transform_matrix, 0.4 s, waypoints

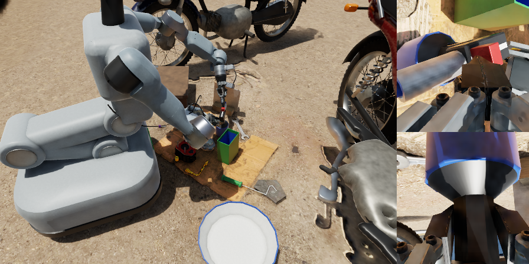R 495 100 115, 81 22 -54, -24 97 4, 33. L 510 129 203, -15 -68 -71, -65 -48 60, 0. Camera -20 -871 1109, 24 66 -71, 94 -35 0
right matrix: -0.532 -0.237 0.813 0.495 -0.099 0.971 0.219 0.100 -0.841 0.036 -0.540 0.115; gripper: 0.033
left matrix: 0.746 -0.648 -0.155 0.510 -0.555 -0.475 -0.683 0.129 0.369 0.595 -0.714 0.203; gripper: 0.000

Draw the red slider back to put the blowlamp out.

right matrix: -0.532 -0.237 0.813 0.495 -0.099 0.971 0.219 0.099 -0.841 0.036 -0.540 0.115; gripper: 0.000
left matrix: 0.749 -0.644 -0.155 0.502 -0.550 -0.475 -0.687 0.119 0.368 0.600 -0.710 0.201
